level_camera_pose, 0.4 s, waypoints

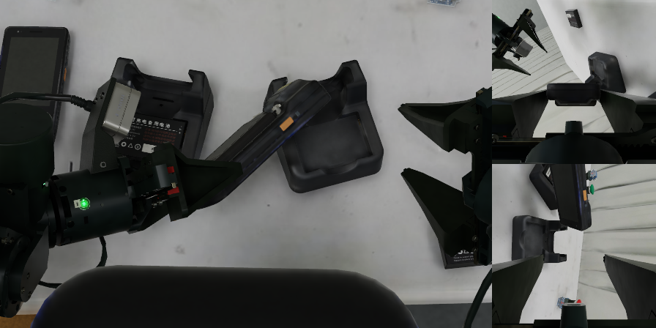R 138 685 414, -64 36 68, -13 -92 37, 68. L -31 718 401, 88 29 38, -42 85 31, 68. Camera 849, 0 87 50, 100 0 0
R534671354436536568487408537068 L492680350588529538458585531068

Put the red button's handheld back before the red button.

R534671353435536567487408537069 L499671353588520543473595512027
